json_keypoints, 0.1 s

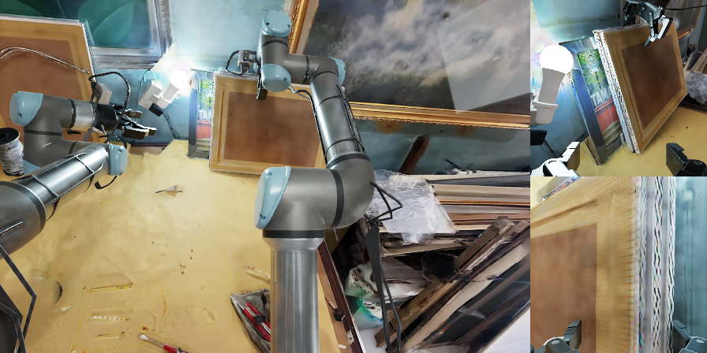R 958 -292 302, 49 -9 -87, 85 -16 50, 88. L 821 83 254, 42 -78 -46, -89 -46 -3, 88. Camera 7 -2 840, 67 -26 -69, -23 -96 15
{"right": {"points": [898.7, -281.0, 406.4, 911.7, -283.3, 275.5, 1003.3, -301.1, 329.2]}, "left": {"points": [770.0, 176.6, 308.8, 772.9, 57.8, 252.5, 868.4, 107.3, 255.6]}}

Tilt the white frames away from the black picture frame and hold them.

{"right": {"points": [877.1, -277.3, 409.3, 889.7, -279.8, 278.4, 981.4, -297.6, 331.8]}, "left": {"points": [770.1, 176.8, 308.7, 773.0, 57.9, 252.5, 868.4, 107.5, 255.6]}}
